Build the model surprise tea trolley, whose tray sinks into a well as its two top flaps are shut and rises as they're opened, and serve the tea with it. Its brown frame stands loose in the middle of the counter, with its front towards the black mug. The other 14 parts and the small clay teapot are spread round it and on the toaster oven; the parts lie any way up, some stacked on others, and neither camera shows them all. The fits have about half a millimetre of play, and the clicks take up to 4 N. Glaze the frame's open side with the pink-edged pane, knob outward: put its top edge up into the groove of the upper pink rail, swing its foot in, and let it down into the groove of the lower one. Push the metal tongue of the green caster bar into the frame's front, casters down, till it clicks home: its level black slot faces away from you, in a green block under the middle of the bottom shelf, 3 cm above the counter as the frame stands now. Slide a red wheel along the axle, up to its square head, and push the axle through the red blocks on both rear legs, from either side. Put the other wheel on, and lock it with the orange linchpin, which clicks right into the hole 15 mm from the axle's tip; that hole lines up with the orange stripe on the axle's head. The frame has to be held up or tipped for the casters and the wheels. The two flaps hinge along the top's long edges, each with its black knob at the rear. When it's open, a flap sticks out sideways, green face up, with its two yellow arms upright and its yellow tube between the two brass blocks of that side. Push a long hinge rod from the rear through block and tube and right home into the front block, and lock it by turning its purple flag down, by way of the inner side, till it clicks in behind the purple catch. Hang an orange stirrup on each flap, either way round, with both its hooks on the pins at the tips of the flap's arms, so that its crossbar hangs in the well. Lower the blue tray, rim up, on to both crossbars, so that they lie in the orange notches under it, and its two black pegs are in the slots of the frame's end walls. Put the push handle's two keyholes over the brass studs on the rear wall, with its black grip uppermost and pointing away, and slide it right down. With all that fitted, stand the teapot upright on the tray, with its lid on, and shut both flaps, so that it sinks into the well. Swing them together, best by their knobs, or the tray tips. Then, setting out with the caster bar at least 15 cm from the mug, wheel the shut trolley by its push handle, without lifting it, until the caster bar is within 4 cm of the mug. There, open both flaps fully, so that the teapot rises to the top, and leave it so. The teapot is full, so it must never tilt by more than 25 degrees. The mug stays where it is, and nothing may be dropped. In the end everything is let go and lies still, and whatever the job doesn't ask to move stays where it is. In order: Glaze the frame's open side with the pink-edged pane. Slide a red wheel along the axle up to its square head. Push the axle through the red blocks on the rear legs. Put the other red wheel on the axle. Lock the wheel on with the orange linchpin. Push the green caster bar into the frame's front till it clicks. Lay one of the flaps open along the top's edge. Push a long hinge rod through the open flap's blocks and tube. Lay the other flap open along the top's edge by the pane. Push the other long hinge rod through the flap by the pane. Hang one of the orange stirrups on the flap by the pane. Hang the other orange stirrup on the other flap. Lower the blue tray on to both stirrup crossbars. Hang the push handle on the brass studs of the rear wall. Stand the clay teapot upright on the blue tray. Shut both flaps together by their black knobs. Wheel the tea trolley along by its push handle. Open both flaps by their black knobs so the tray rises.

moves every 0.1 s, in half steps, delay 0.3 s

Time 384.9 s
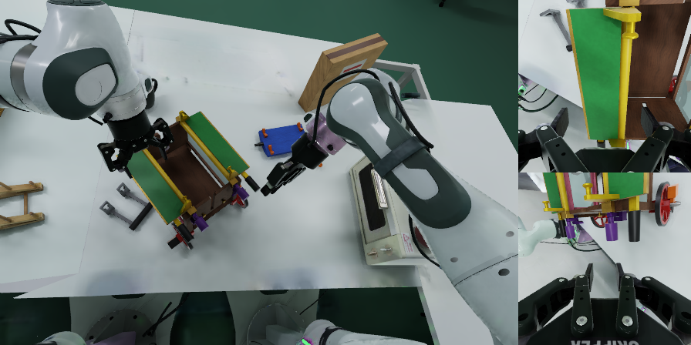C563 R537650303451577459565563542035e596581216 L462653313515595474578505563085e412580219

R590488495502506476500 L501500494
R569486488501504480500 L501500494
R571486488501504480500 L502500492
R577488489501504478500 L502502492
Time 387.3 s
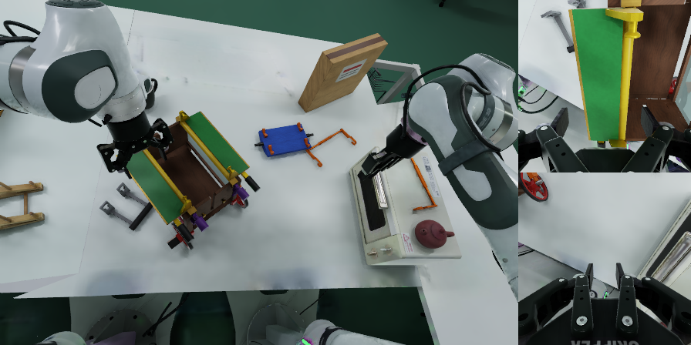C563 R603649318482596479591524535035e600581214 L462652313514596475578505563085e412580218

R587498514509504481500
R566498509506502485500
R567500512506502485500
R571500515506504483500
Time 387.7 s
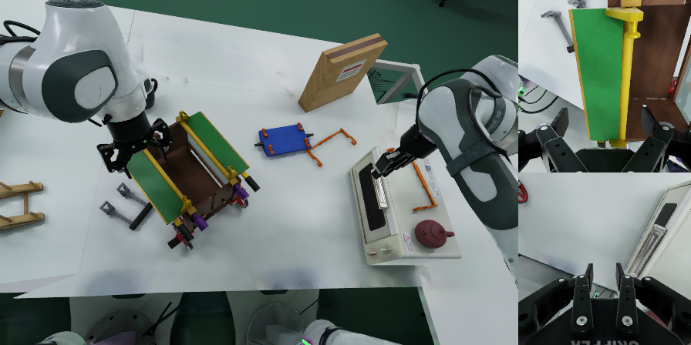C563 R616649320489598484593516532035e601581214 L462652313514596475578505563085e412580218

R584500518509504481500
R565498511506504485500
R567498512506504485500
R572500515508504485500
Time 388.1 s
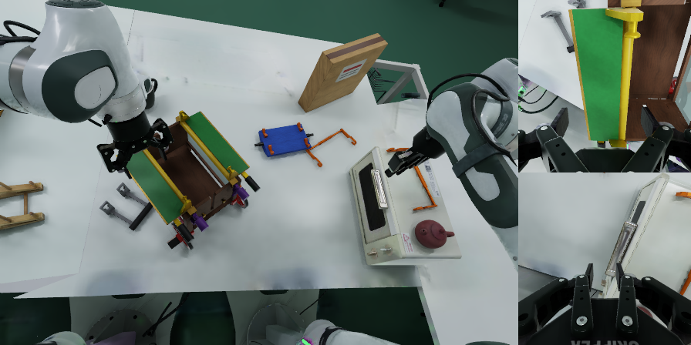C563 R628649323495599488595508530035e602581215 L462652313514596475578505563085e412580218

R584500520508504483500
R563500513505502487500
R567502514505502487500
R570502517508502485500
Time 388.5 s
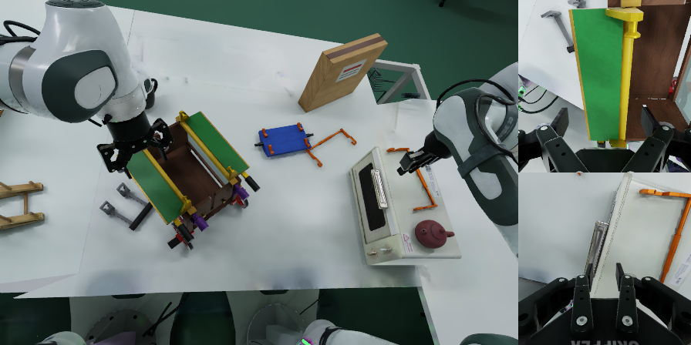C563 R639650326500600493596502526035e603581216 L462652313514596475578505563085e412580218

R578504518508504483500
R563502513506502485500
R553506511505502487500
R543508510505502489500
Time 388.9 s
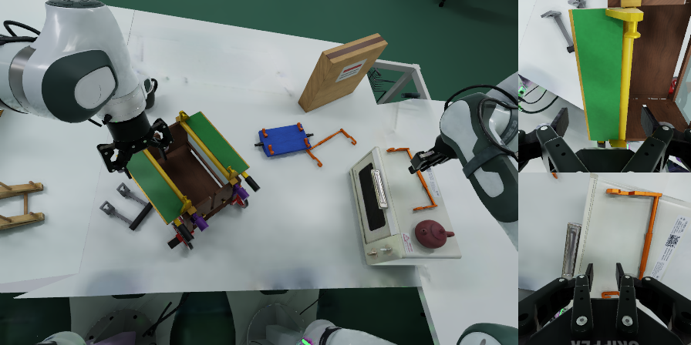C563 R649651328505600496597496524035e605581218 L462652313514596475578505563085e412580218

R539508509505502489500
R534508506504500491500
R526508502502500492500
R520506501502500492500
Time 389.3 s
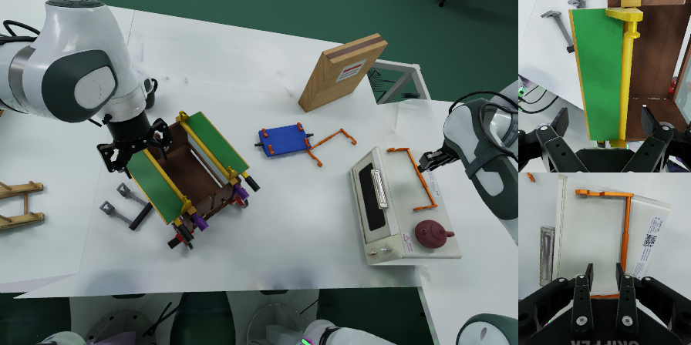C563 R658653330510600500597491521035e606581219 L462652313514596475578505563085e412580218

R516506500502500492500
R515504499502500492500
R513504497502500492500
R513504497502500492500
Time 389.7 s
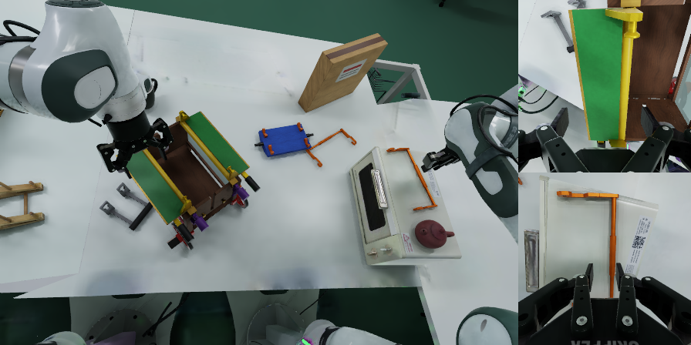C563 R662654332512599501597488520035e607582221 L462652313514596475578505563085e412580218

R507504496499500494500
R501502494
R497500493
R496498493
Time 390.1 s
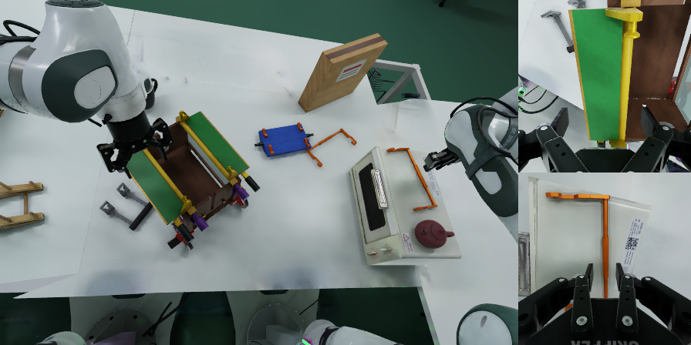C563 R666655333514599503597486519035e607582221 L462652313514596475578505563085e412580218

R496498493
R495498495
R493498496
R491498496
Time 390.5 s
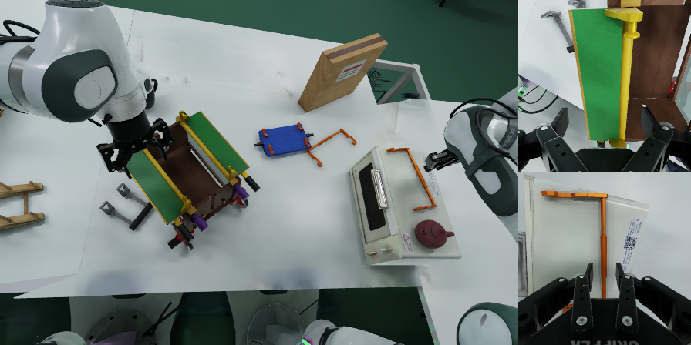C563 R666656333515599502597485519035e608582222 L462652313514596475578505563085e412580218

R491498494
R493498494
R497498495
hold
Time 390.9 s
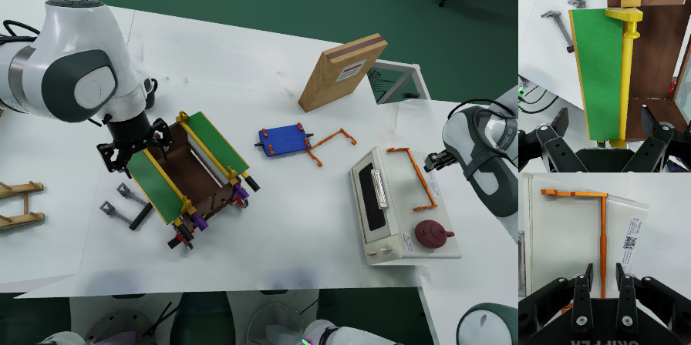C563 R666656332516599502597484520035e607582221 L462652313514596475578505563085e412580218

hold
hold
hold
hold
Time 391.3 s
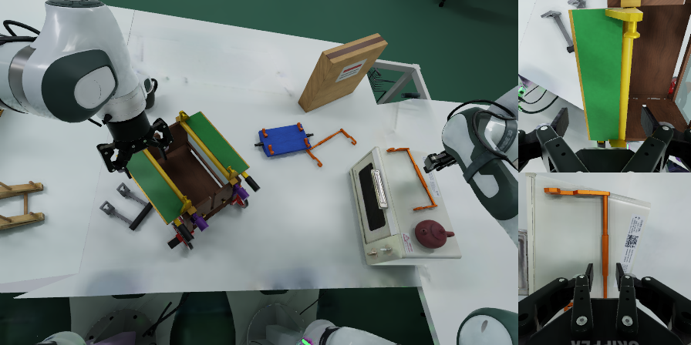C563 R665655332516599502597484519035e607582220 L462652313514596475578505563085e412580218

R505524503
R509542504
R512556503
R514556503
R514542503
R514534503
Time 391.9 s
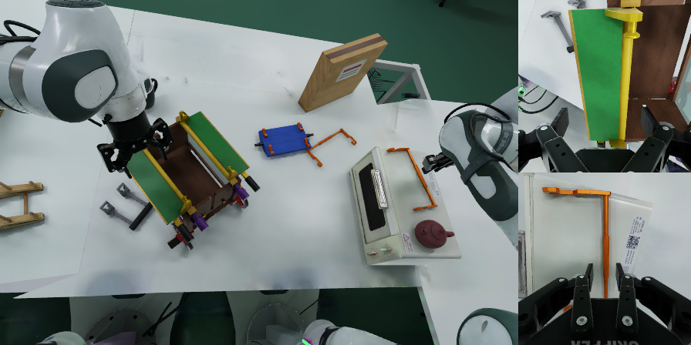C563 R665658332516599502597484519035e607582220 L462652313514596475578505563085e412580218

R512526503
R512524503
R514524503
R514524503
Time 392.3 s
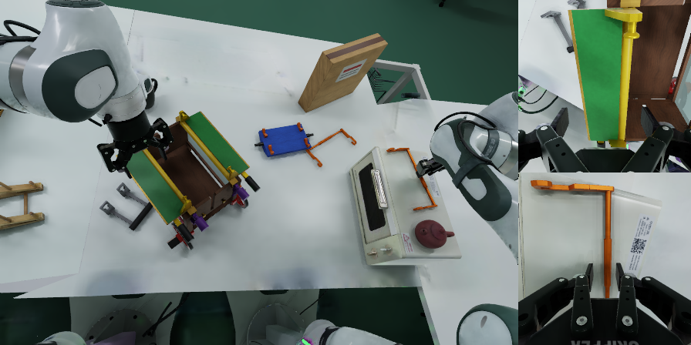C563 R666664332516599502597484520035e607582221 L462652313514596475578505563085e412580218

R514524503
R514524503
R514520503
R512514503
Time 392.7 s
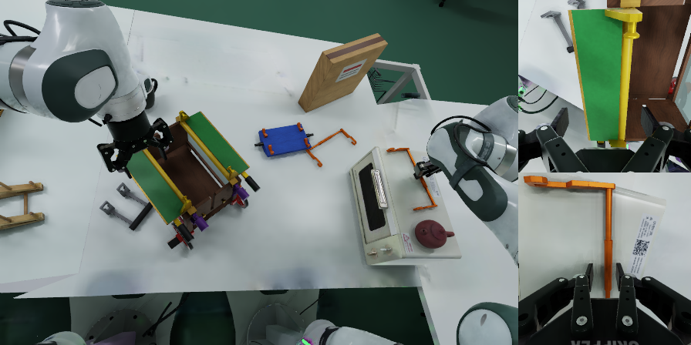C563 R666668332516599502597484519035e608582222 L462652313514596475578505563085e412580218

R511508505
R509506504
R509506504
R509506504
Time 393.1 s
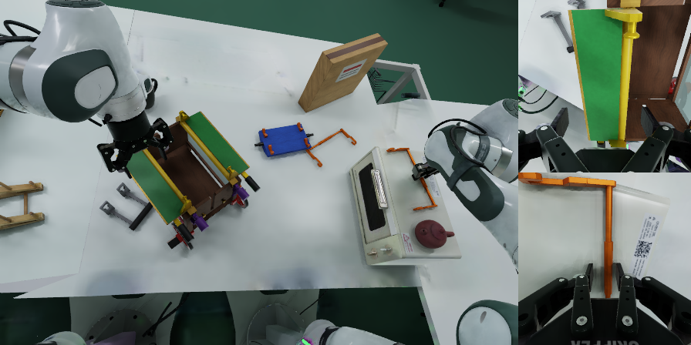C563 R666669332516599502597484520035e608582222 L462652313514596475578505563085e412580218

R509506504
R507506504
R507506504
R505506503
R503506503
R502506500
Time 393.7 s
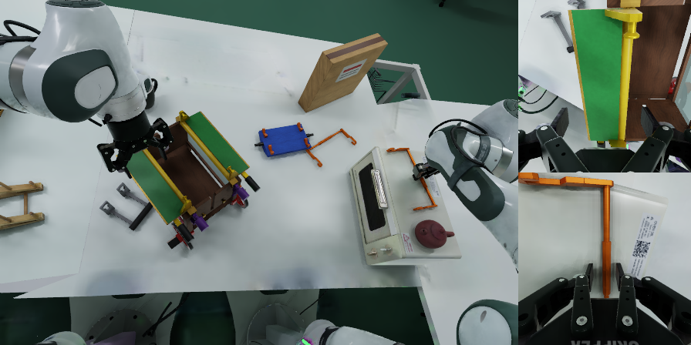C563 R667669332516599503597484519035e608582222 L462652313514596475578505563085e412580218

R500506500
R498506500
R498506500
R498506500
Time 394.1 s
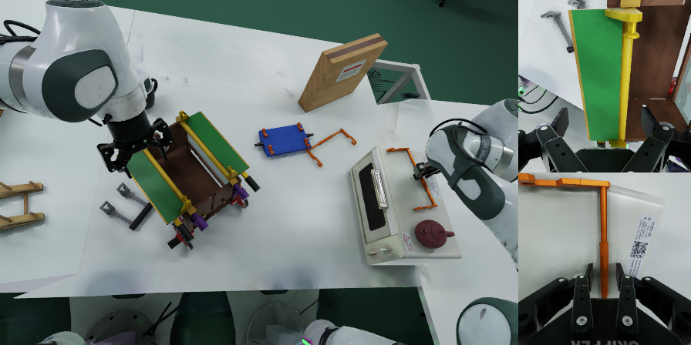C563 R668669333516599503597484519035e608582223 L462652313514596475578505563085e412580218

R498506500
R498506500
R498506500
R498506500
R499506498500498502465
R499506498500498502465
R499506498500498502466
R499504498500498502482
R499504498500498502488
R499504498500498502488
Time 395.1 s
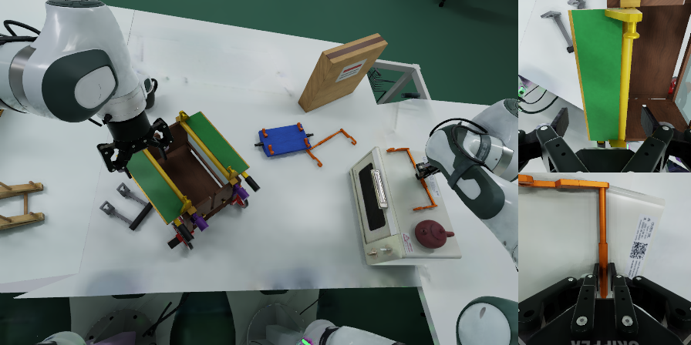C563 R668670333516599502597484519011e608582223 L462652313514596475578505563085e412580218

R499504498500498502488
R499504498
R499504498
R499504498
R499504498
R497464497
R497424497
R497384497
R496350499
R494372499
R490408498
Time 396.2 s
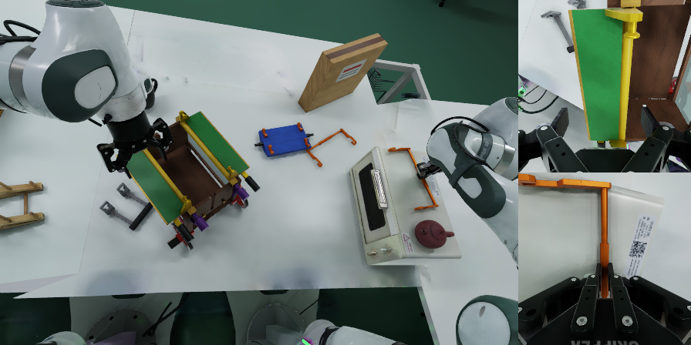C563 R668668332516599501597484519012e609582224 L462652313514596475578505563085e412580218

R487444495
R485462494
R483466494
R485466494
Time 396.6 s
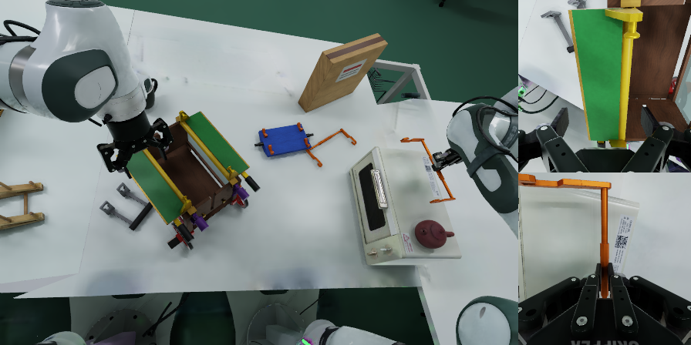C563 R670655333517599501597484518012e608582223 L462652313514596475578505563085e412580218

R485468494
R487476495
R489486493
R495496497
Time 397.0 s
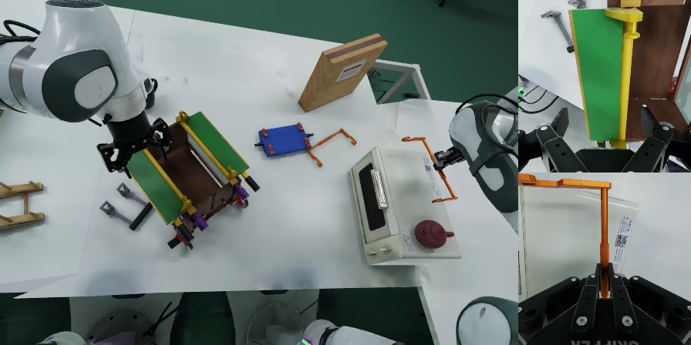C563 R669652333516599501597484519012e608582223 L462652313514596475578505563085e412580218

R499502498
R500508498
R500508498
R500508498
